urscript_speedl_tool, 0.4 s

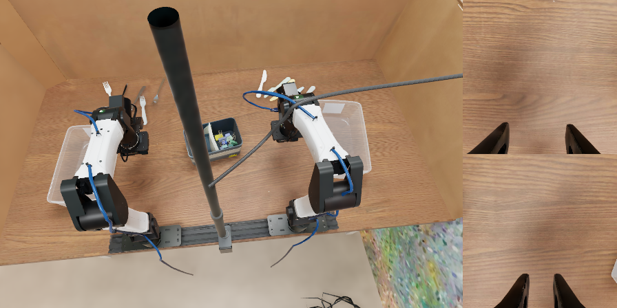R 164 801 474, -1 99 16, 100 0 10, 19. L -334 805 429, -4 99 13, 99 2 11, 41. Camera 965, -2 89 46, 100 2 0

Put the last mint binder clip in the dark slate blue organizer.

speedl(in_tool([0.000, 0.000, 0.000, 0.00, 0.00, 0.00]), a=5) # right
rq_move(202) # right
speedl(in_tool([0.000, 0.000, 0.001, 0.00, -0.01, -0.01]), a=5) # left
rq_move(143) # left
